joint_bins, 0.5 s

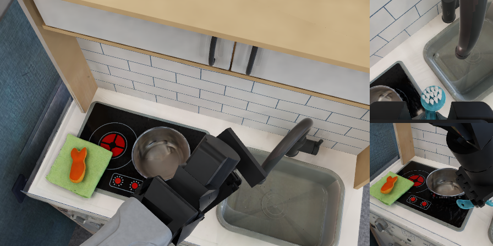R joints -24 92 58 -22 -2 15, 342 -133 135, 53 -19 -83, -57 -80 -18, 15. Camera 159 -163 823, 40 12 -91, 29 -96 0

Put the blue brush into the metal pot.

163 134 146 107 141 170 34
